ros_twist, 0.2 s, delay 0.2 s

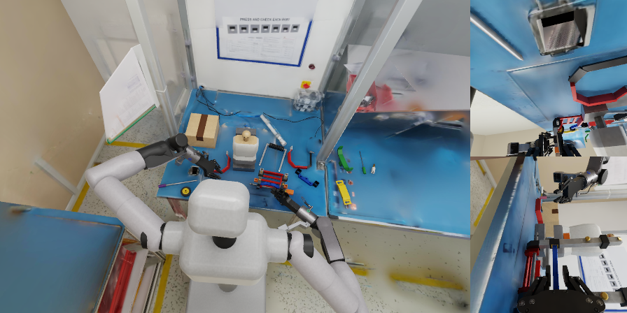R 303 -191 72, 63 77 -3, 7 -1 100, 19. L 361 68 86, -16 -71 -69, 97 -26 4, 23. Camera -199 -34 1173, 52 3 -85, 7 -100 1

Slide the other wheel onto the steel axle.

right_twist: {linear: {x: 0.000, y: 0.000, z: 0.000}, angular: {x: 0.00, y: 0.00, z: 0.00}}
right_gripper: {position: 0.019}
left_twist: {linear: {x: -0.103, y: 0.285, z: -0.054}, angular: {x: 0.04, y: 0.01, z: -0.18}}
left_gripper: {position: 0.023}
